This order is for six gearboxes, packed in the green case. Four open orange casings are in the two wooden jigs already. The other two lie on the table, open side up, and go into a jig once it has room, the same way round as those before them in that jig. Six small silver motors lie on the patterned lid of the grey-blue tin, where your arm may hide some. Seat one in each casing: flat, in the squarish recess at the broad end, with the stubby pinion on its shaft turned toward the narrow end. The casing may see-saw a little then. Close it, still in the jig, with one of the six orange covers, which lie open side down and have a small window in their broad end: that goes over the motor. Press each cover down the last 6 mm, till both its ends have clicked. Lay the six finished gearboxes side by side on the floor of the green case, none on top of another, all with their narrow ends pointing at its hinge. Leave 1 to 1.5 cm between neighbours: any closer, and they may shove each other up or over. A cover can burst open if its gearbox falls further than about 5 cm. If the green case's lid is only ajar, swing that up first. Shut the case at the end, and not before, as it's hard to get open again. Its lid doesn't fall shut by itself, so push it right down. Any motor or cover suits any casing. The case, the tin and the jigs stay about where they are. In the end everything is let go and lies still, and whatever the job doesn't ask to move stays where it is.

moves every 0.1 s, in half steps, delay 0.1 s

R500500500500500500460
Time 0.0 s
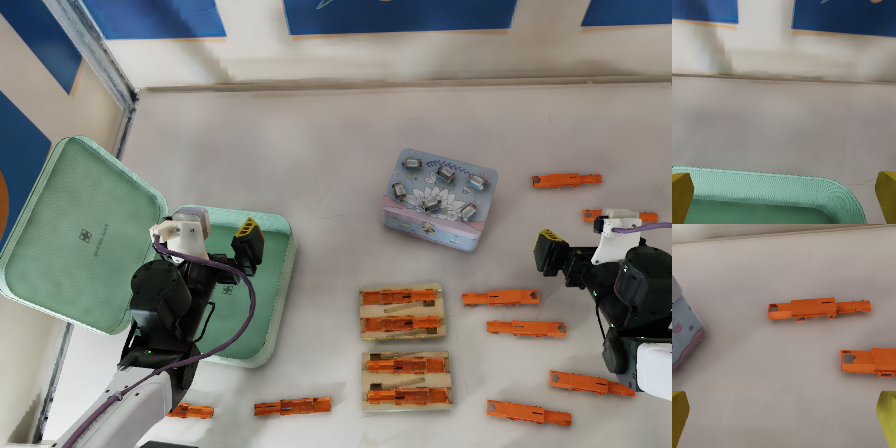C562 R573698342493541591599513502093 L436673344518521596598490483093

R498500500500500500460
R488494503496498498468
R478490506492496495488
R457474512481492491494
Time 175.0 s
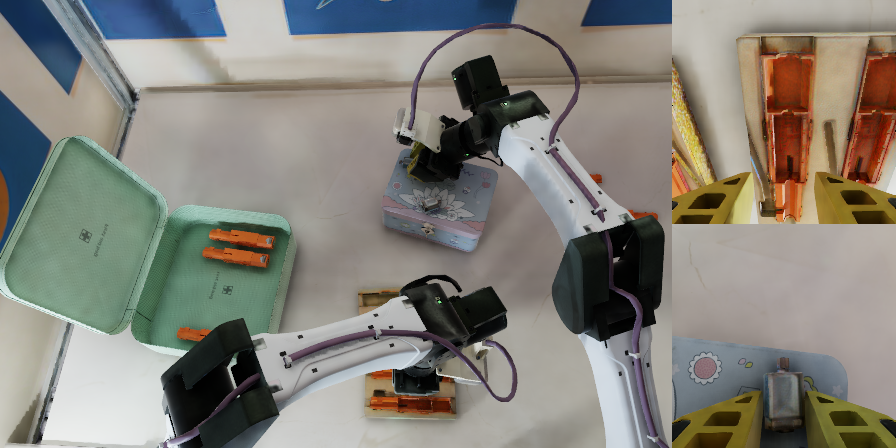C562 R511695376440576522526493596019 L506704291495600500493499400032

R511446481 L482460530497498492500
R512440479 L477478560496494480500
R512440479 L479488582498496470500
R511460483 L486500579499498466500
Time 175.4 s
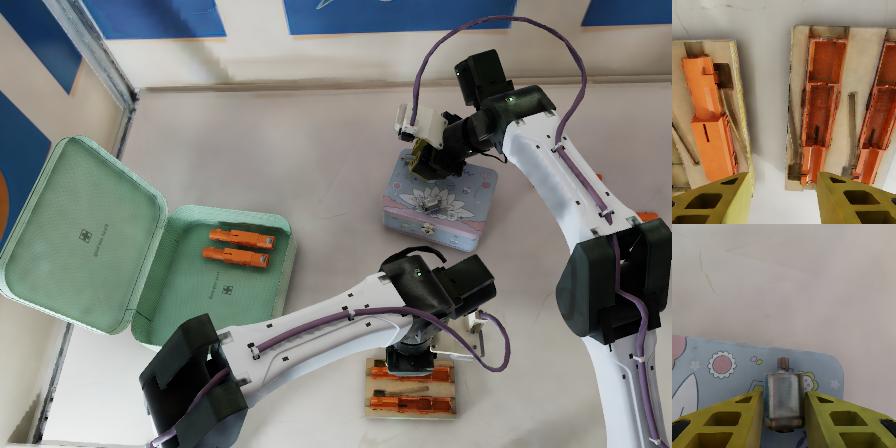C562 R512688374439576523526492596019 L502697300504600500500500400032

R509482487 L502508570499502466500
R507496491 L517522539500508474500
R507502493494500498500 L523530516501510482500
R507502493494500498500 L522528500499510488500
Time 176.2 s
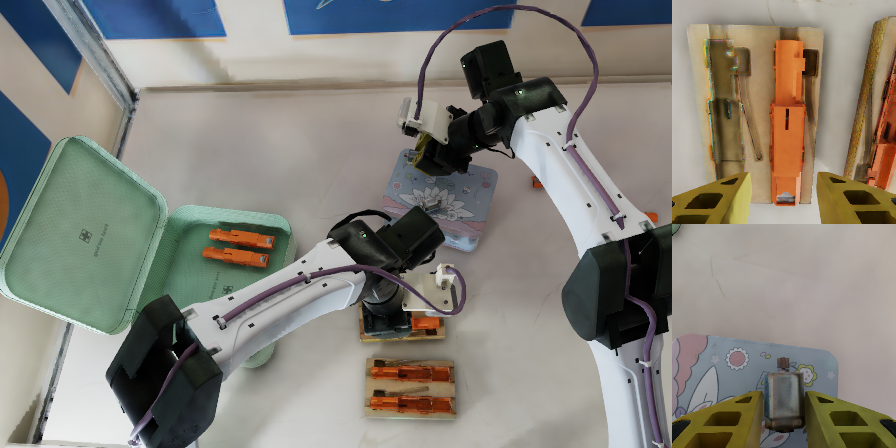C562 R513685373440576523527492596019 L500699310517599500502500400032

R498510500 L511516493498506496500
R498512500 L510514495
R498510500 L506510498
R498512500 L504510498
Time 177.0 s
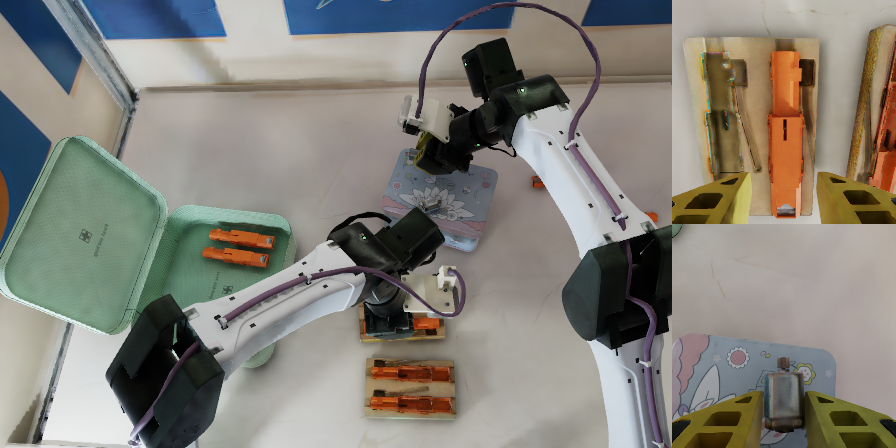C562 R513684373440576523527492596019 L502700310520598500500499400032

R498512500 L500506498
R498512500 L500506498
R498510500 L500506498
R498510500 L500504498
R498510500
R500506500
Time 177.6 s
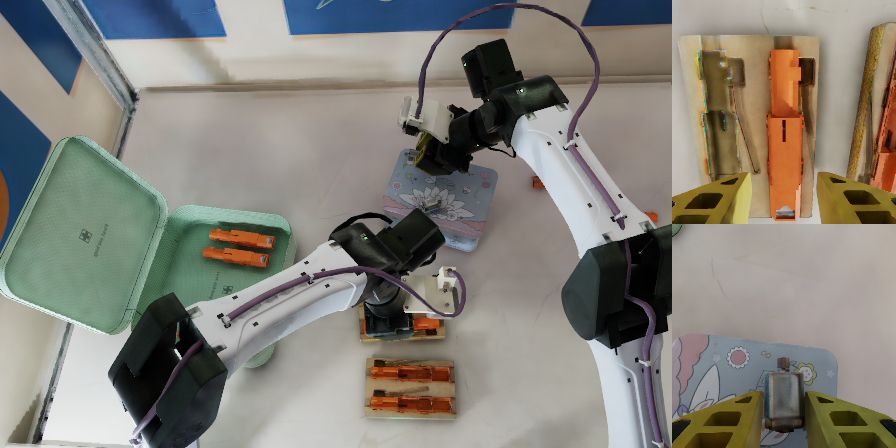C562 R513685373440577522527493596019 L502700310519598499500499400032

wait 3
L500502500
L500506502
R509496489500502500500 L502516500
R516490481500504500500 L502526500500502502500
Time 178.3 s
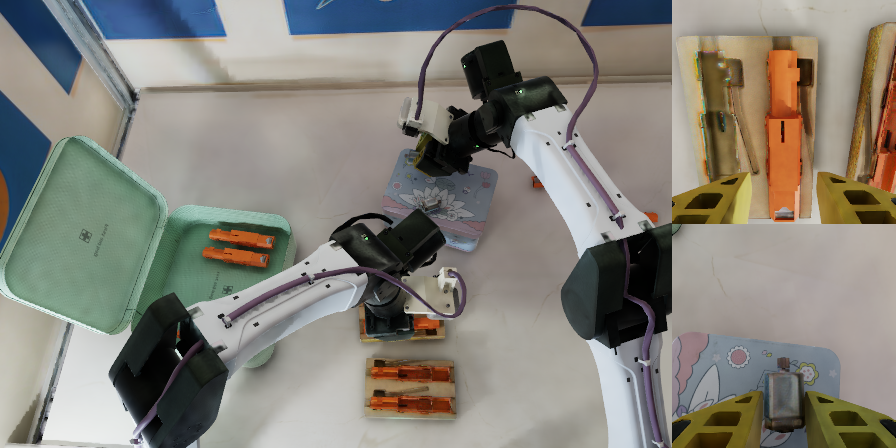C562 R513687373440577521526494596019 L502701309519598499500499400032

R537478459502510500500 L502532500
R552436450510516503500 L502536502
R569412440518520505500 L502530502
R575422440520524504500 L502524504
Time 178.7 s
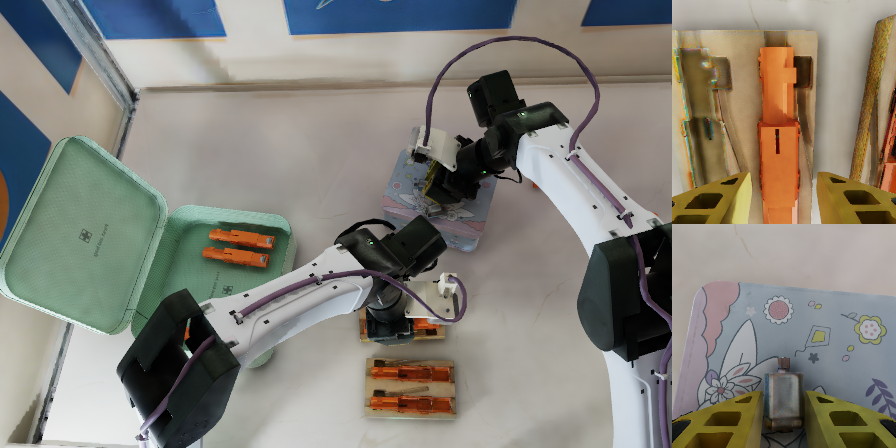C562 R520693361441579516529502596019 L502706309517598497500497400032

R576446444520526504500 L502516506
R570466448518526505500 L502510506
R554472470516522503500 L502506504
R539468487518518503500 L500506504
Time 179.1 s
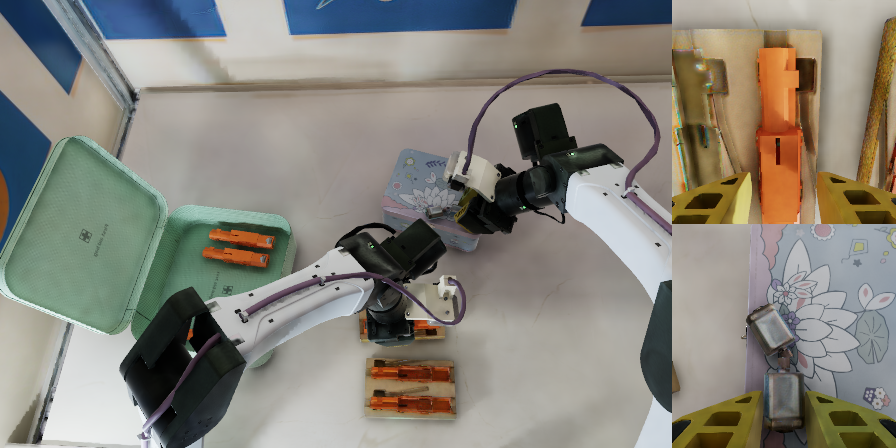C562 R531695347442578523539502592019 L502707309518598498499498400032

R521470508518512503500 L500506502
R513480511516510501500 L500504502
R509480515516508501500
R509486511512508499500
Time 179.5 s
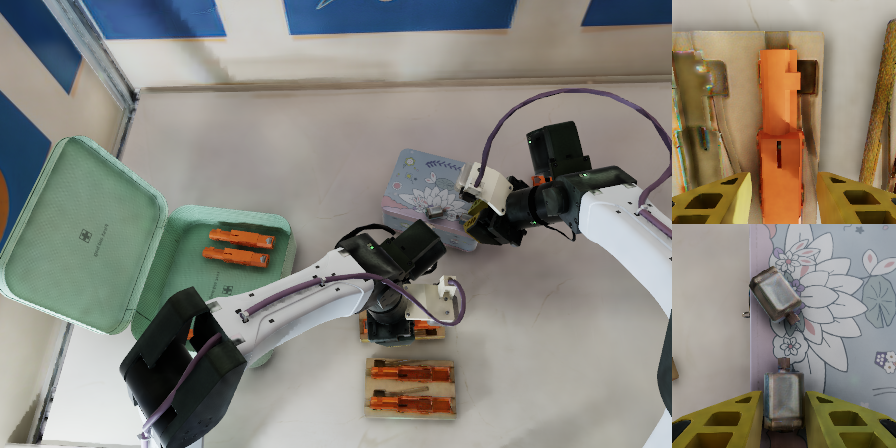C562 R532696348442576527541498591019 L502707309519598498499498400032

R510490505508508497500
R510494501504508498500
R512494499502508496500
R514494497500508496500
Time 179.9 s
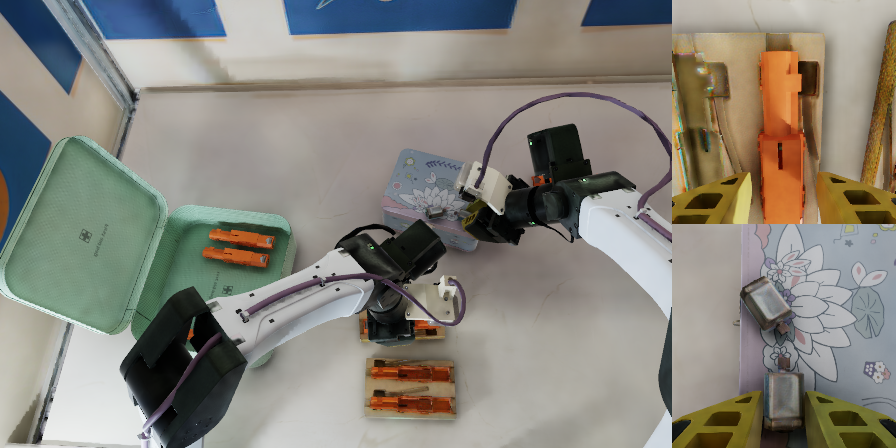C562 R532696349440574530541495591019 L502708309519598498499499400032

R514494495500508494500
R514494495500508494500
R514494495498508494500
R515494493498508494500
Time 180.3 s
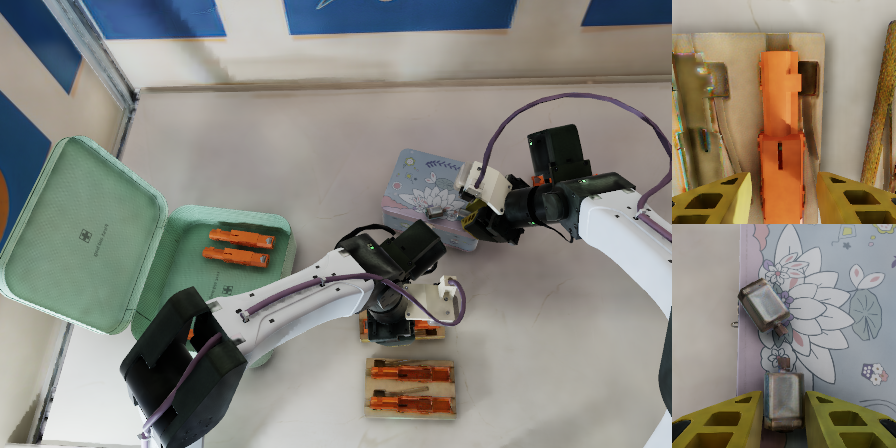C562 R531696349440574531541495591019 L502708309519598498499499400032

R513494493498508494500
R514494495498506494500
R510494497500504496500
R506494498
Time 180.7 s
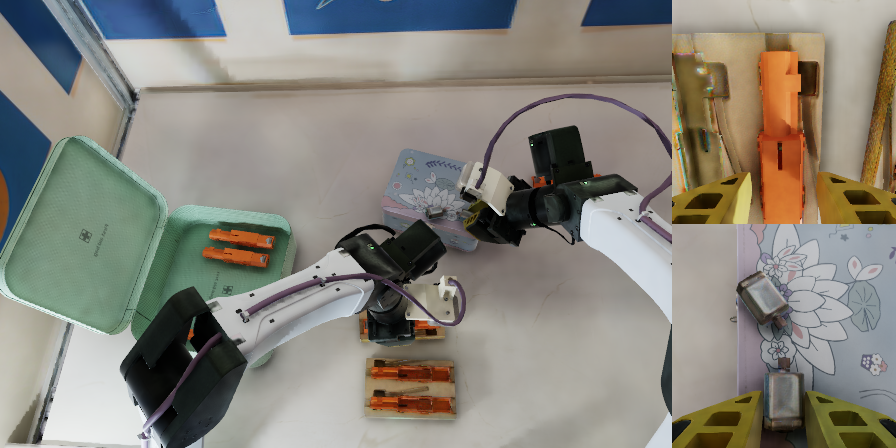C562 R533696349443576532543495590019 L502708309519598498499499400032

R504492500
R502494500
R500494502
R498494502
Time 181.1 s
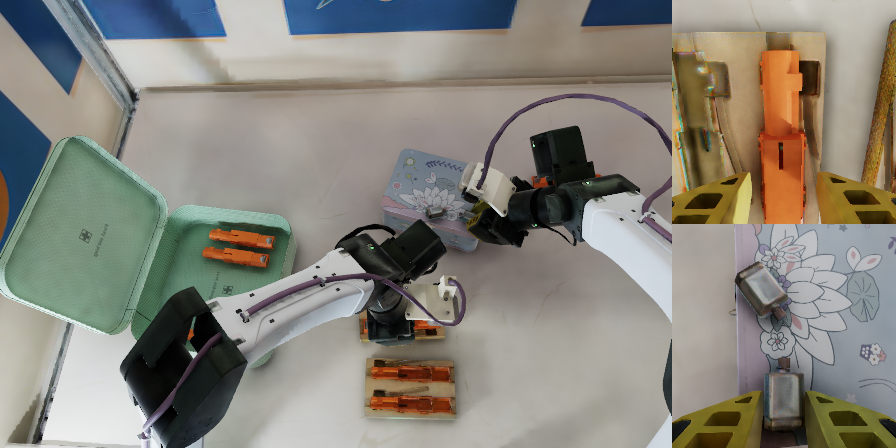C562 R534696348444577532544495590019 L502708309518598499499499400032

R496494502
R496494502
R496494502
R496494502
R496494502
R496494502
R496494502
R496494502
R496494502
R498494502
R498494502
R498496502500500502517 L498500500500500500476
R496496502500500502517 L500500500500500500476
R498496502500500502512 L500500500500500500488
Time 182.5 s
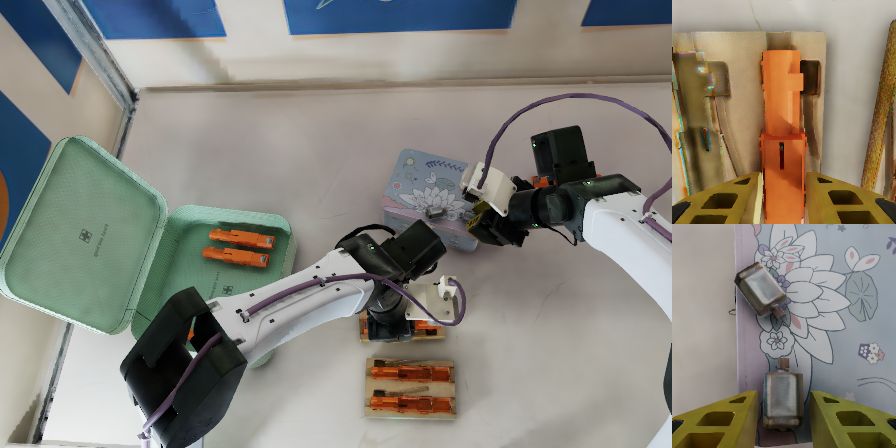C562 R534696348444576532544495590034 L502708309518598499499499400018

R498496502 L500500500500500500492
L500500500500500498492
L500500500500500500491
hold
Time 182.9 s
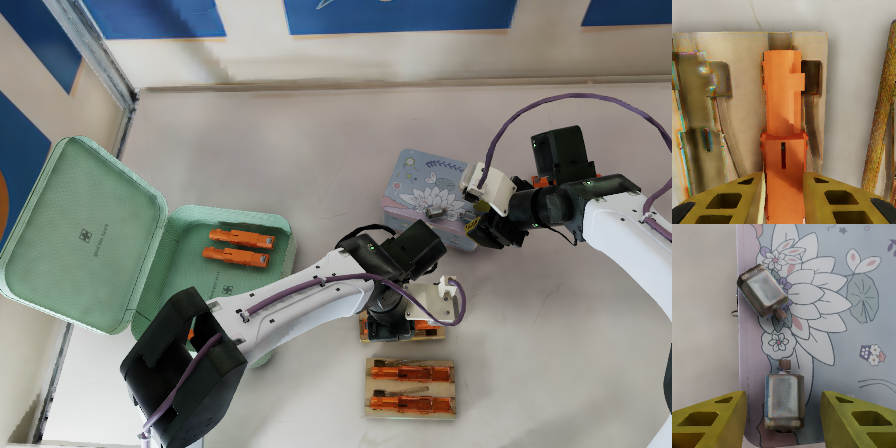C562 R533695348443576531544495590035 L502708309518598499499499400018

hold
R500488502
R500480502
R500470502500500498514 L498490498
R500464500498500496514 L498480498
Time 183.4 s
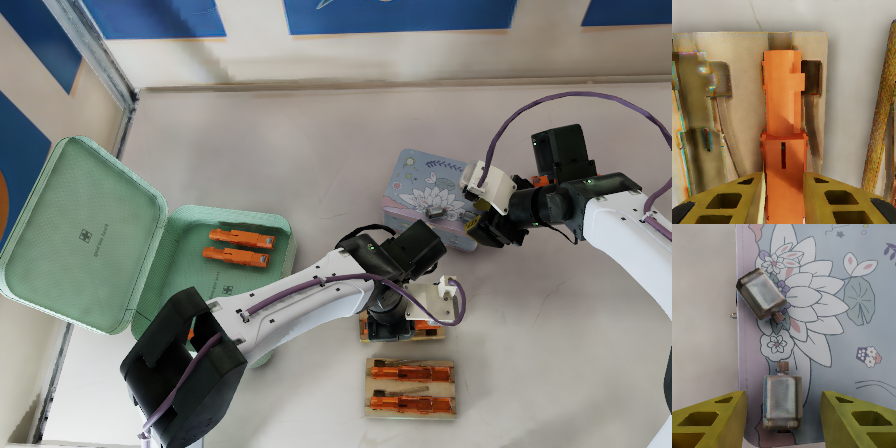C562 R533694349443576532544495590042 L502708309518598499499499400018

R500474498490500481508 L498470498
R502490494483502467500 L498458498
R505506490472502446500 L496432496
R507534481460502429500 L496406496498500500490
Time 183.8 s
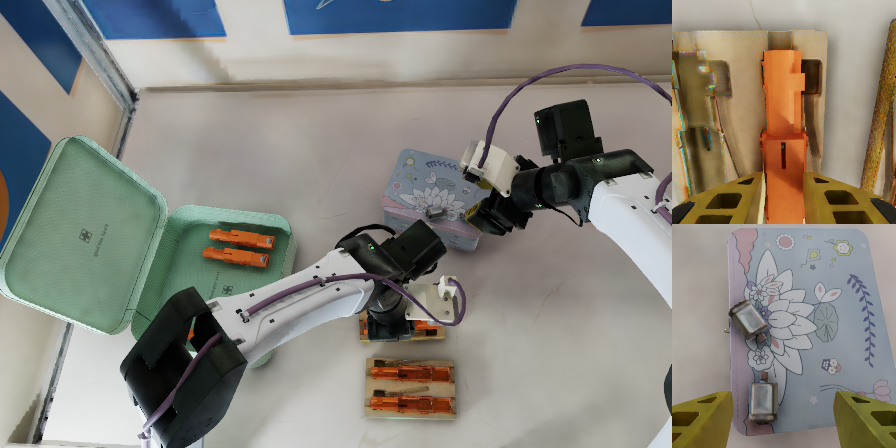C562 R533682352449579534544490589049 L502707309517598498499498400018

R512562475449504418500 L494396498500494500490
R525582464443508412500 L490398499500490500490
R539582457445508418500 L464414503496466502490
R544570454450508426500 L445424510494442504490
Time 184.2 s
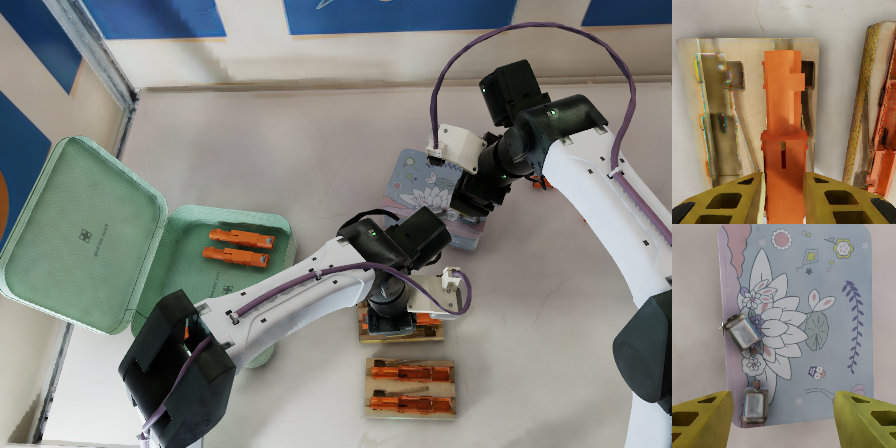C562 R529682355475594522541490591049 L501699309515599496501496400018

R545560456459508441500 L416422525493406509490
R541554459466506453500 L395420539491378511490
R533552461473504464500 L375420544493354515490
R526550470478502472500 L369422541493344517490
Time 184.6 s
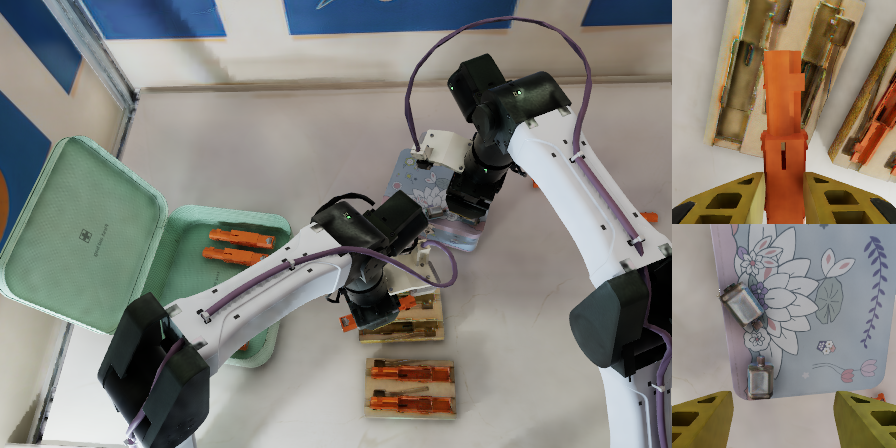C562 R532683352491599512542492591049 L489693314510599496547492412018

R518550476482502475500 L368430535497340516490
R513548483484500479500 L366438531499338518490
R509544487487500483500 L366448531503336518490
R507528491491500489500 L364456529505334518490
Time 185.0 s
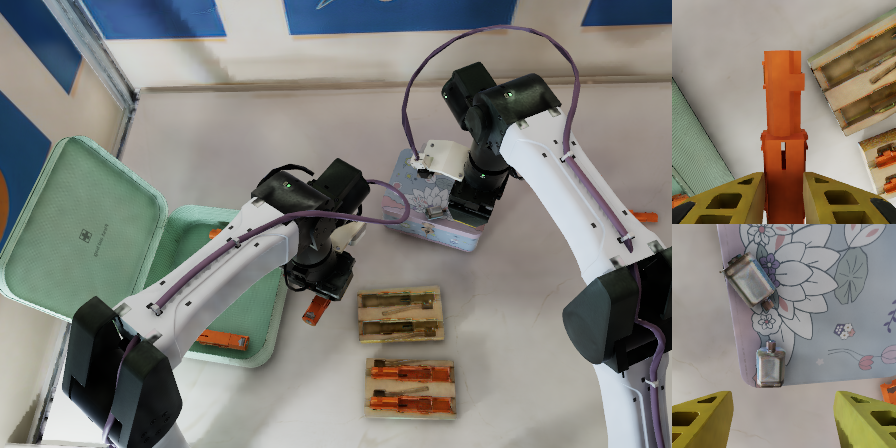C562 R533688349499600506541495591049 L470688321503600499595497470018

R508508497498500494500 L362464527509334517490
R504496502 L359470523512334519490
R500494502 L361474521516336519490
R498494502 L363478523518338519490
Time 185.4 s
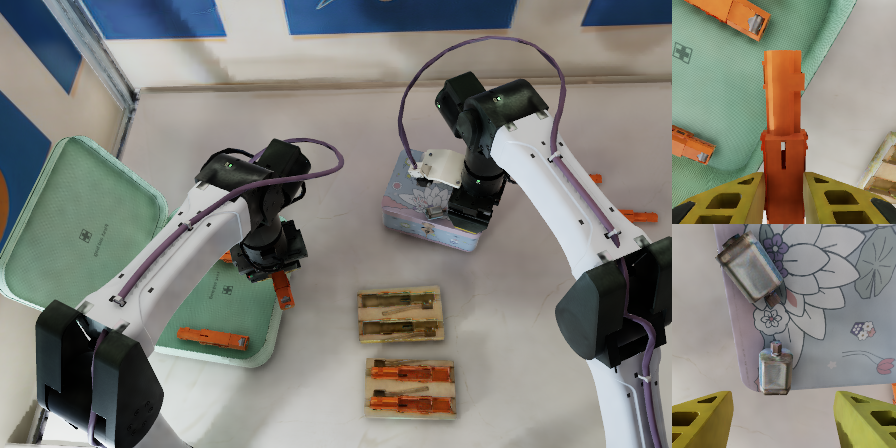C562 R534689349502600504541495591049 L450687328494600501589505546018

L375484520522352518490
L385488519524364518490
L415504513521398514490
L439514517521424512490
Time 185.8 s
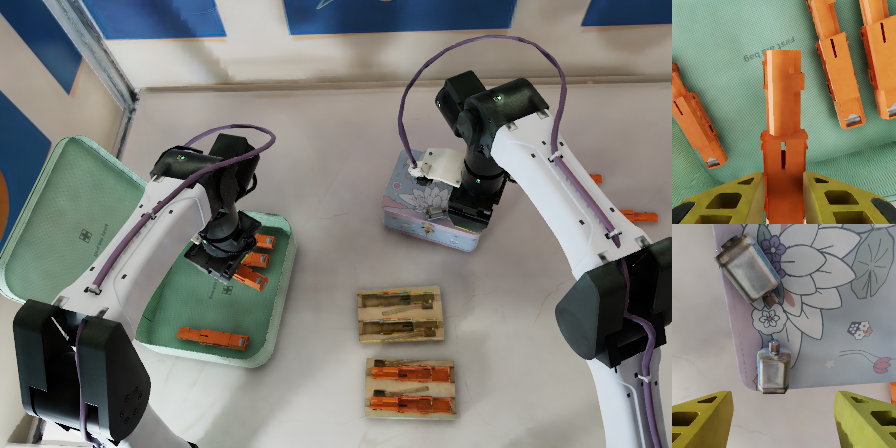C562 R534689349502600504541495591049 L433690330485599498538507592018

L463532517519452509490
L478542522517470507490
L482546524514480505490
L484544525514484505490
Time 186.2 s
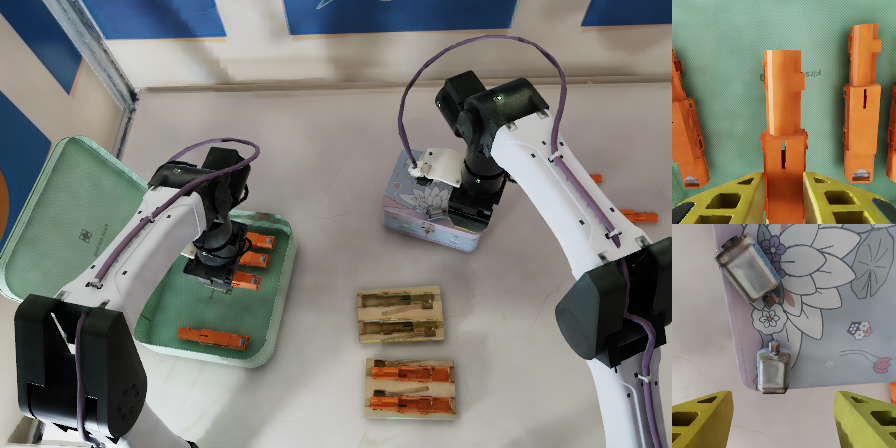C562 R534689349502600504541495591049 L431697330484599499527505596018

L484534525510488505490
L484522525508488505490
L484512525508490505490
L484510521508490505490
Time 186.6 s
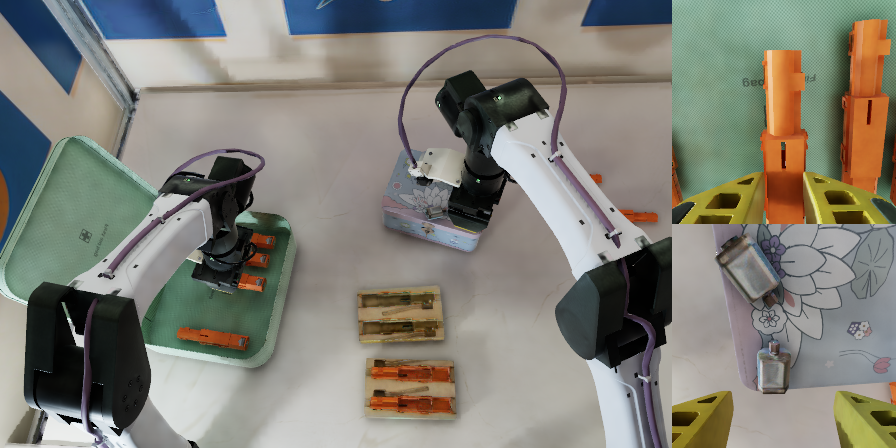C562 R534689349502600504541495591049 L432703332484599501526503596018

L481510518506490505490
L481510514504490506490
L481510512504490506490
L481506510504490506490
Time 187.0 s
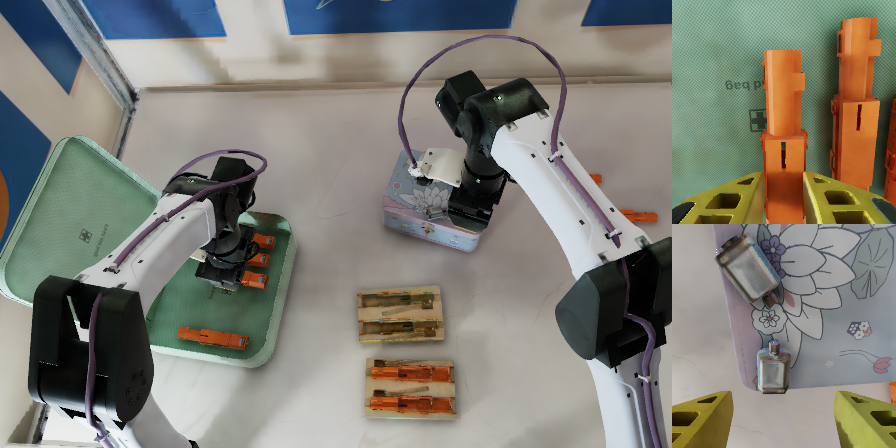C562 R534689349502600504541495591049 L432705334485599503526502597018

L481504510504490506490
L481502510502490506490
L481502508502490506490
L481498508502490506490
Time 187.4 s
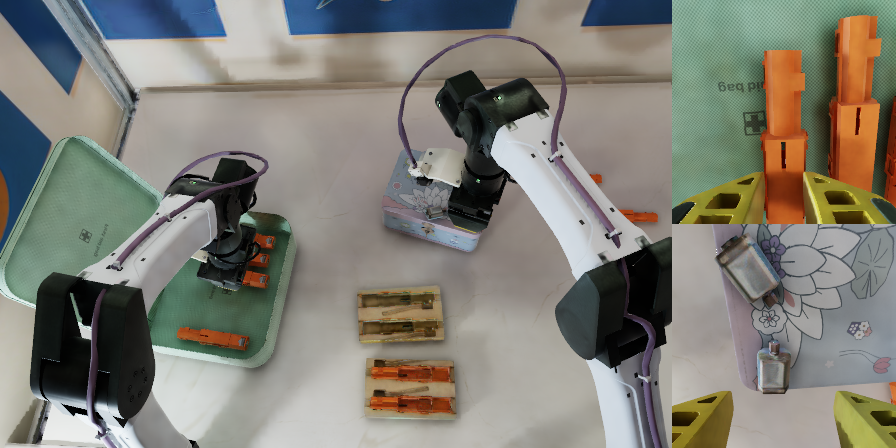C562 R534689349502600504541495591049 L432706334485599502526502597018

L481496508504490506490
L481494508504490506490
L480494506504490506490
L482494505502492506490
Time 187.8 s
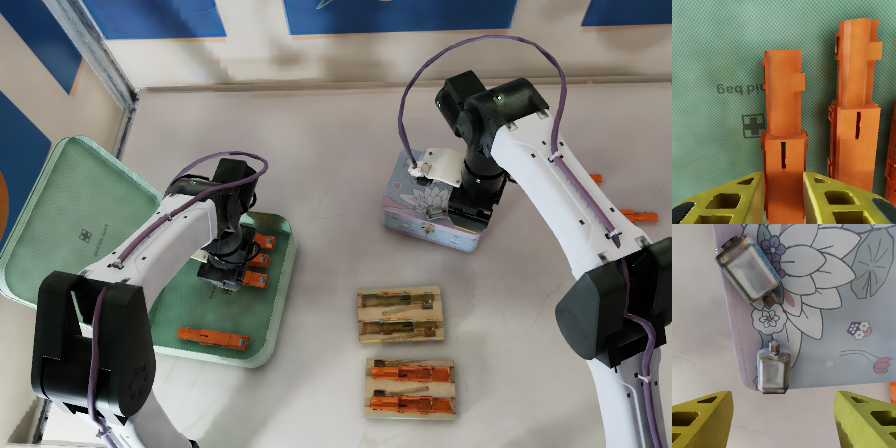C562 R534689349502600504541495591049 L431706335483599503524501597018

L488496503502494504490
L494496502
L498496502
hold
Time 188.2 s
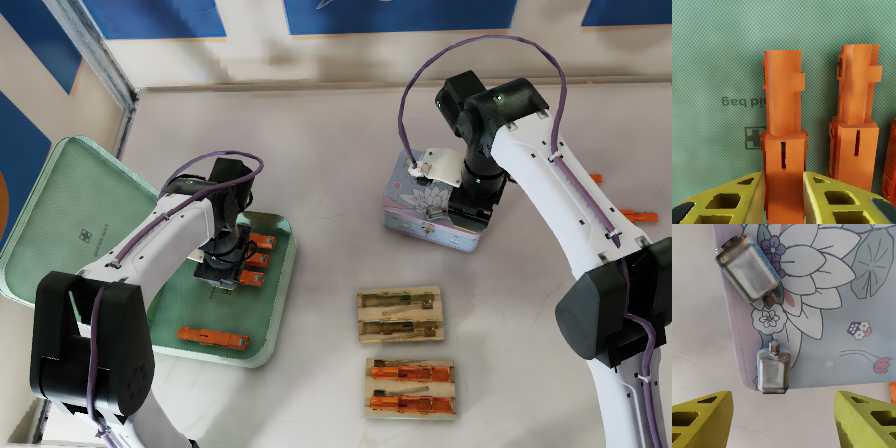C562 R534689349502600504541495591049 L429706335482598503522501598018

hold
hold
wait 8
R500506496500502500500 L500498502500500500514
R499512492500506500500 L500498502500500500506
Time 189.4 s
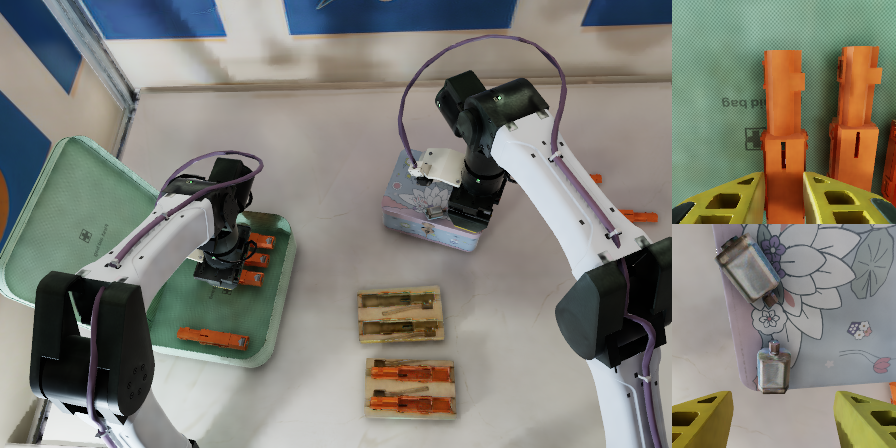C562 R534689349502600504541495591049 L429706335482598503521501598019

R499520492
R498520494502506502500
R496514500506504504500 L500492496
R494508504508504503500 L499486492
